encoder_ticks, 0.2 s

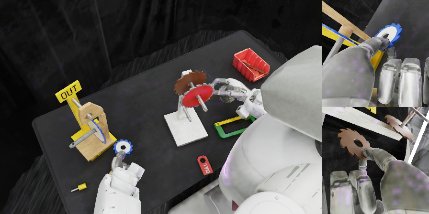R joints 0 -37 61 93 -59 -11 19, 439 -140 149, 37 93 8, -90 33 29, 0, tips -36 -91 190, -38 -97 192, -24 -78 98, -3 -82 92, 18 -87 80. L joints 83 -79 -28 103 38 -23 -12, 446 294 97, 67 -71 -23, -15 17 -97, 1, tips -39 87 190, -40 95 190, -25 75 101, -5 78 96, 15 81 86. Camera 65 416 960, 44 -35 -83, -61 -80 1
2047,1628,2740,3101,1371,1919,2266,0,-36,-91,190,-38,-97,192,-24,-78,98,-3,-82,92,18,-87,80,2997,1155,1725,3219,2485,1790,1909,1,-39,87,190,-40,95,190,-25,75,101,-5,78,96,15,81,86

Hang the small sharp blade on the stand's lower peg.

2047,1628,2740,3101,1371,1919,2266,0,-36,-91,190,-38,-97,192,-24,-78,98,-3,-82,92,18,-87,80,2967,1182,1693,3250,2331,1854,2039,0,-39,87,190,-40,95,189,-25,75,101,-5,78,96,15,81,86
